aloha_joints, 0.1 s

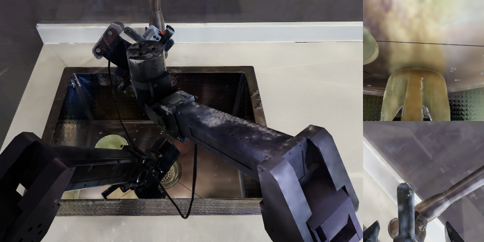R joints 36 138 111 21 25 -45, 598 38 343, 97 20 -12, 23 -66 71, 59. L joints -39 144 92 -24 -40 108, 441 100 58, 51 41 -76, -63 78 -1, 13. Camera 74 -37 756, 60 -2 -80, -3 -100 0
[-0.678, 2.520, 1.607, -0.426, -0.703, 1.880, 0.14, 0.624, 2.413, 1.933, 0.366, 0.430, -0.786, 0.67]

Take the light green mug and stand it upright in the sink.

[-0.675, 2.527, 1.611, -0.454, -0.705, 1.868, 0.00, 0.624, 2.417, 1.934, 0.361, 0.430, -0.783, 0.69]
